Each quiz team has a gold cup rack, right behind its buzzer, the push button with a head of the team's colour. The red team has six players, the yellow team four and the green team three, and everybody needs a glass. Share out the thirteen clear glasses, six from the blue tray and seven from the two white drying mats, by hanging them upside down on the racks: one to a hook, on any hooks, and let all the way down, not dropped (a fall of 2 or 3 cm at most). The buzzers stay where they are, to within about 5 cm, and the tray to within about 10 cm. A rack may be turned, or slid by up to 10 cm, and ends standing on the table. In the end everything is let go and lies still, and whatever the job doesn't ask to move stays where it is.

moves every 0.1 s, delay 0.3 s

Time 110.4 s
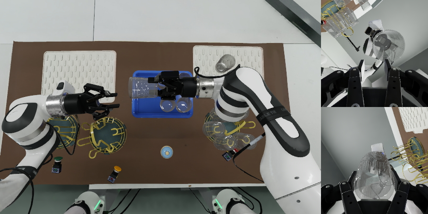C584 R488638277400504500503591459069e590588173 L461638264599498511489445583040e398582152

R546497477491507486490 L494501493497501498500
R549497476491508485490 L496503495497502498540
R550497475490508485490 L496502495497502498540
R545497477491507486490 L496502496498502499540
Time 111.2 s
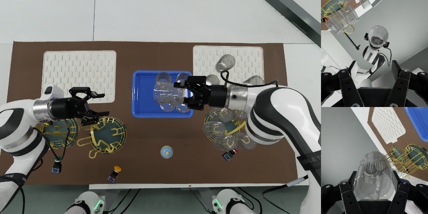C584 R512636271406532513519580444069e598579152 L454635260599498512489445583072e397580147

R549499477491509485490
R545500478492508486490
R547500478491509485490
R549501478491509485490
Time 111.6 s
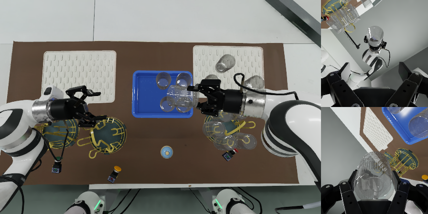C584 R524636268413545518525572436069e601577143 L453635259599497511489446584087e397580147

R545501480492509486490
R546502480492509486490
R548503478491509484490
R544503478491508485490
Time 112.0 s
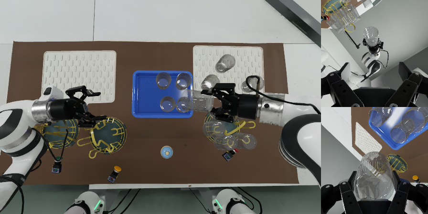C584 R537636265422559520528563428069e603577136 L453635259599497511489447584087e397580147

R545503477491508485490
R546504476490509485490
R543505477491508486490
R545505476491509485490
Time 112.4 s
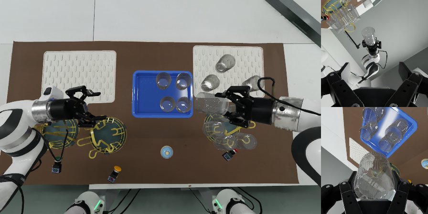C584 R550637263433570523529553421069e604577130 L453635259599497511489447584087e397580147

R548506476490509484490
R544506477491509485490
R546505477490509484490
R548506477490509483490
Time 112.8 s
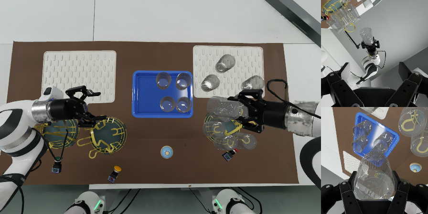C584 R562639259444580522529543414069e604577126 L453635259599497511489447584087e397581147

R545505479491509484490
R547503480491509484490
R549503480490510483490
R546502481490509484490
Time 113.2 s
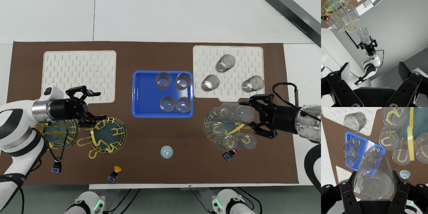C584 R574642255458589519527532409069e603577123 L453636259599497511489447584087e396581147

R546501482490510484490
R544501483491510484490
R541500485491509484490
R532498487493507487490
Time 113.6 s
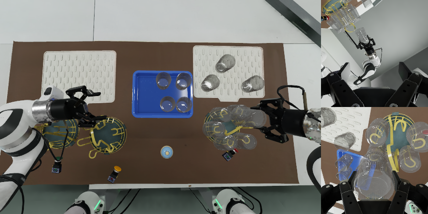C584 R585644252470594515523522405069e602577122 L453636259599497511489447584087e396581147

R528497489493507488490
R526497490494506489490
R526498491494506489490
R524498492494506490490
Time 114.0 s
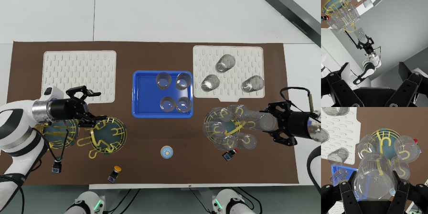C584 R595646249483598510518513403069e601577123 L453636259599497511489447584087e397581147

R523497493494505491490
R520497494495504491490
R520497495495504491490
R520497496494505491490
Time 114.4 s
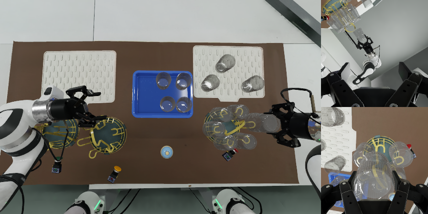C584 R600647247490599507514509401069e600577123 L453636259599497511489447584087e397581147

R520497496494505491490
R518497497495504493490
R515496499496503494490
R513496499496502495490
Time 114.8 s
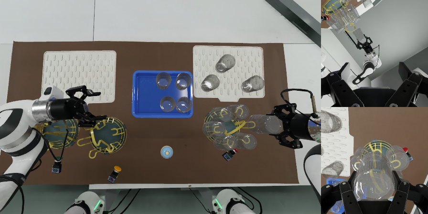C584 R603647246495600505511506401069e599577123 L453636259599497511489447584087e397581148

R513496499496502495490
R512496499497502495490
R512496499497502495490
R510496500497502496490
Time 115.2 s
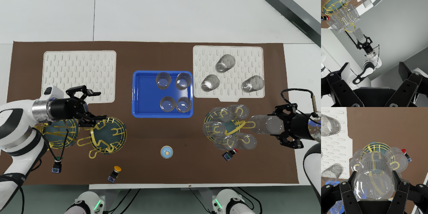C584 R604647246496600504510504401069e599577123 L453636259599497511489447584087e396581148

R506497500498501498490
R503499501
hold
hold
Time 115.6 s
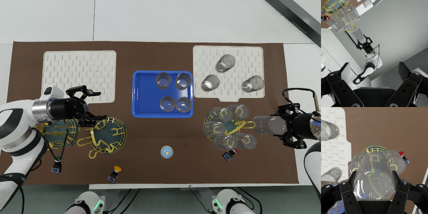C584 R607646245500600502509502400069e599577124 L453636259599497511489447584087e396581148

hold
hold
hold
hold
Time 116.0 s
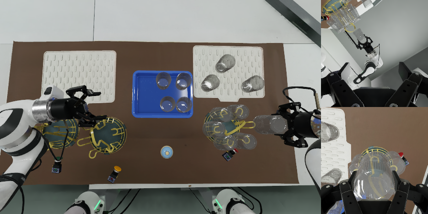C584 R607647246501600501509501400069e599577126 L453636259599497511489447584087e397581148

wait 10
R499505498
R499510498
R499519498
R499528499
R500534501
R500537501
R500536502
R499535502
R499535503
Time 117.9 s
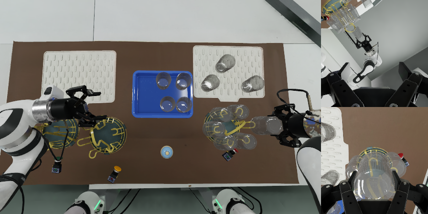C584 R607653245501600500509500400069e599577126 L453636259599497511489447584087e397581148

R499536504502500499490
R499538504
R499541505
R500543505
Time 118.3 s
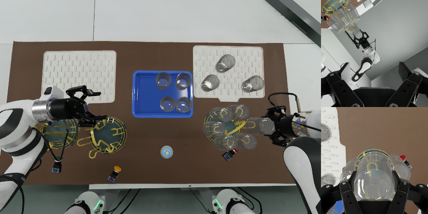C584 R607662244501600500508500400069e599577126 L453636259599497511489447584087e397581148

R501544505
R502541505
R502537505
R501530504
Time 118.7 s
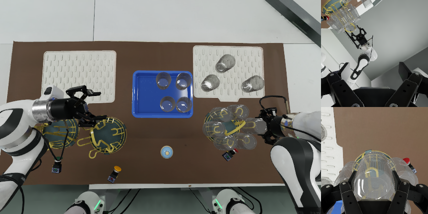C584 R607672244502600501509501400069e599577127 L453636259599497511489447584087e397581148

R501524504
R501516504501500499514
R501511504501500499511
R501508504501500499511
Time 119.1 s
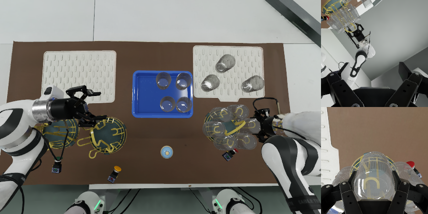C584 R607681244501600501509501400069e599577130 L453636259599497511489447584087e397581148

R501507504501500500507
R501507504
R501507503
R501507502
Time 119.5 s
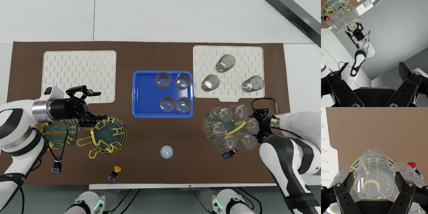C584 R607682245502600501509501400081e599577131 L453636259599497511489447584087e397581148

R501506501
R500504500
hold
hold
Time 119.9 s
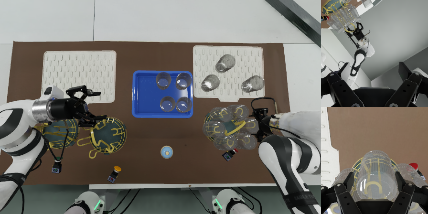C584 R608684245502600502509502400080e600577132 L453636259599497511489447584087e397581148

hold
hold
R500495500
R500492500
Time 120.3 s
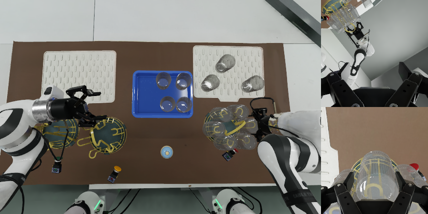C584 R608685246502600501509501400080e600577132 L453636259599497511489447584087e397581148

R500481500
R500470500
R500454499
R500441497
R501432495
R501429494
R496433495
R490438496499501502500
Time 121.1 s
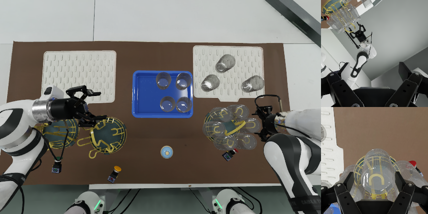C584 R607675247502600502509502400080e599577130 L453636259599497511489447584087e397581148

R476453499499500505460
R463464501498500507460
R463478501498500508461
R456488502498500509476
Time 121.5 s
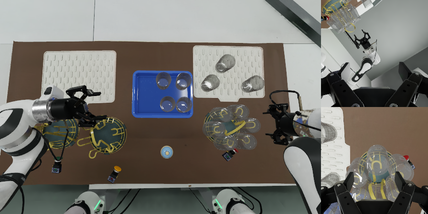C584 R607657247502600503508503400080e599577126 L453636259599497511489447584087e397581148

R451495504498499510491
R449498505498499511500
R446502507498499511500
R445505509498499511500
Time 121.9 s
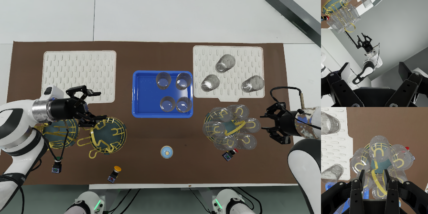C584 R598651248498600504508504400040e598577126 L453636259599497511489447584087e397581148

R444507511499500511500
R443509513499500511500
R443510513499500511500
R444510512499499511500
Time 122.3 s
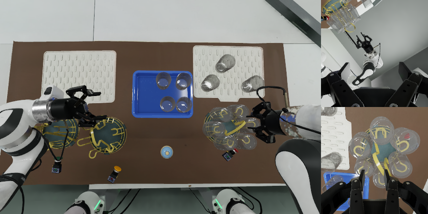C584 R585653248491600503508503400040e598577127 L453636259599497511489447584087e397581148

R444510512500499511500
R444509511500500511500
R444509511499500511500
R444509510499500511500
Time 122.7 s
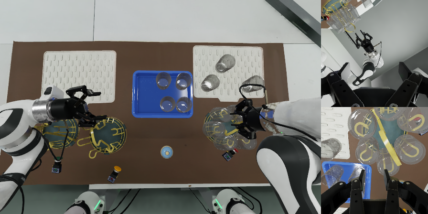C584 R571657250485599503508504400040e598577131 L453636259599497511489447584087e397581148

R443510510499500511500
R443509511499500511500
R443510511499500511500
R444511511499499511500
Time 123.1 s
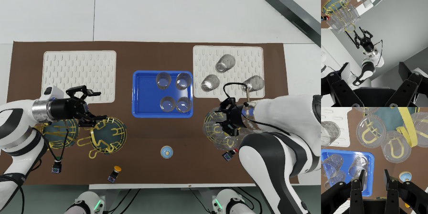C584 R559660252479598503508505400040e597577134 L453636259599497511489447584087e397581148

R444511512499499511500
R457506510499500509500
R457507510499500509500
R455509510499500510500
